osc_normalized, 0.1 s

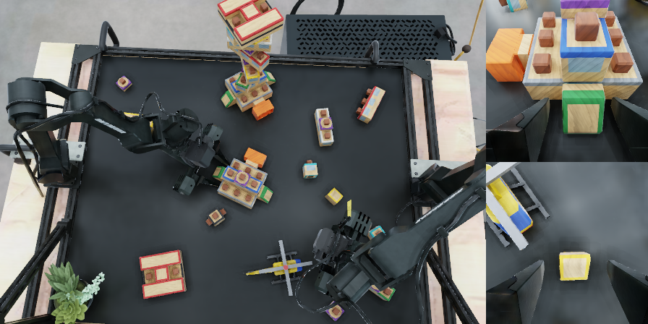R -163 -205 53, 14 32 -94, 92 -40 0, 57. L 20 61 13, -31 -75 -58, -92 38 0, 56. Camera -223 -13 959, 28 2 -96, 5 -100 0

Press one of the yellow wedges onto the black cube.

[-0.002, -0.001, -0.020, 0.000, 0.000, 0.000, -0.45, 0.000, 0.000, 0.000, 0.000, 0.000, 0.000, -0.45]
